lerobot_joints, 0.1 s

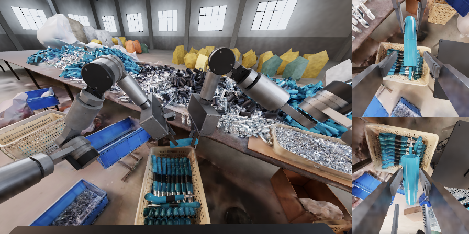R joints 5 91 29 -73 -88 -110 -23, 488 -71 96, -3 17 -98, -99 -16 1, 29. L joints -158 -102 135 -96 -61 108 -5, 476 0 122, 8 -50 -86, -99 -16 0, 49. Torso joints 164. Base. Camera 137 0 449, 83 -1 -56, -1 -100 1
{"right_j1.pos": 5.5, "right_j2.pos": 90.6, "right_j3.pos": 28.9, "right_j4.pos": -72.8, "right_j5.pos": -88.4, "right_j6.pos": -110.0, "right_j7.pos": -23.3, "right_grip.pos": 32, "left_j1.pos": -158.0, "left_j2.pos": -102.3, "left_j3.pos": 135.3, "left_j4.pos": -96.5, "left_j5.pos": -60.9, "left_j6.pos": 108.1, "left_j7.pos": -5.4, "left_grip.pos": 54, "t1.pos": 164.2, "forward.pos": 0.0, "left.pos": 0.0, "turn_left.pos": 0.0}

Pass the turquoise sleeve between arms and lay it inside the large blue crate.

{"right_j1.pos": 5.5, "right_j2.pos": 90.6, "right_j3.pos": 28.9, "right_j4.pos": -72.8, "right_j5.pos": -88.4, "right_j6.pos": -110.0, "right_j7.pos": -23.3, "right_grip.pos": 0, "left_j1.pos": -157.4, "left_j2.pos": -102.3, "left_j3.pos": 135.9, "left_j4.pos": -96.7, "left_j5.pos": -60.6, "left_j6.pos": 107.8, "left_j7.pos": -5.4, "left_grip.pos": 55, "t1.pos": 164.2, "forward.pos": 0.0, "left.pos": 0.0, "turn_left.pos": 0.0}
